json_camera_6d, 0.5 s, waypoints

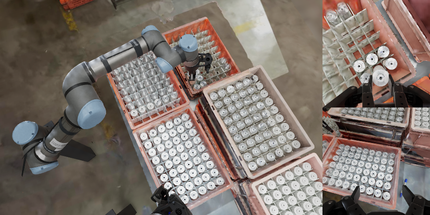R 60 319 786, 39 -7 92, 63 74 -21, 88. L 175 -172 1224, 20 32 93, -9 95 -31, 35. Camera 1265, 0 -30 -95
{"right": {"position": [0.060, 0.319, 0.786], "rotation": [0.667, -0.666, -0.334, 0.634, 0.743, -0.214], "gripper": 0.088}, "left": {"position": [0.175, -0.172, 1.224], "rotation": [0.975, 0.018, -0.219, -0.087, 0.948, -0.306], "gripper": 0.035}}

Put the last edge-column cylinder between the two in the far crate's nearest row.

{"right": {"position": [0.060, 0.319, 0.786], "rotation": [0.667, -0.666, -0.334, 0.634, 0.743, -0.214], "gripper": 0.088}, "left": {"position": [0.177, -0.166, 1.246], "rotation": [0.975, 0.019, -0.220, -0.087, 0.948, -0.306], "gripper": 0.000}}
